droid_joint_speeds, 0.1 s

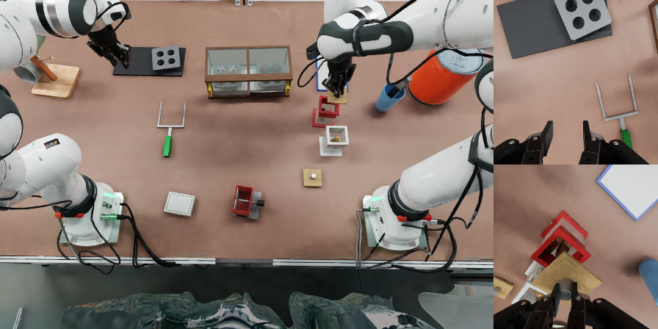R joints 17 0 13 -133 -4 113 -5, 361 -334 179, -25 -23 -94, 62 -78 3, 18. L joints 34 -22 -49 -141 -19 123 14, 427 416 241, 0 0 -100, -25 -97 0, 41. Camera -234 -27 1034, 36 1 -93, 1 -100 -1

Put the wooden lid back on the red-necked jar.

[0.00, 0.06, 0.01, -0.01, -0.02, 0.05, 0.02, 1.00, 0.00, 0.00, 0.00, 0.00, 0.00, 0.00, 0.00, 0.55]
